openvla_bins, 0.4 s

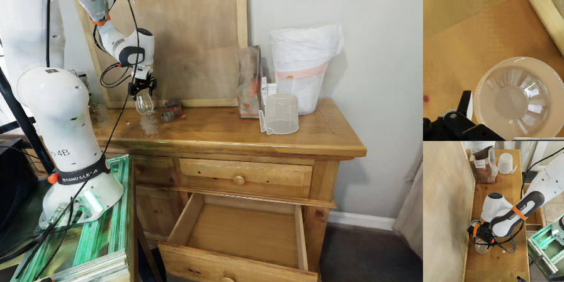R -364 -228 1090, -25 64 72, 70 -40 60, 87. Camera 349, -11 -88 -46

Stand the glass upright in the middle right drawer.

128 127 128 128 128 128 129
